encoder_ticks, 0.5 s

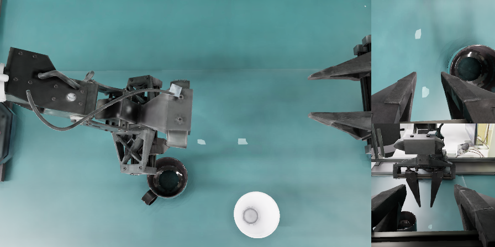R joints 1 -52 66 -3 -14 2, -6 -172 302, -1 100 0, 100 1 2, 46. L joints -3 1 26 2 34 -2, -21 34 131, 0 -49 -87, -100 3 -2, 23. Camera -178 -5 802, 26 2 -97, 1 -100 -1
2055,1457,2803,2020,1884,2075,46,2011,2060,2339,2076,2432,2020,23

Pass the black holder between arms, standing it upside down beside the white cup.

2055,1457,2803,2020,1884,2075,45,1959,2203,2124,2103,2749,2001,26
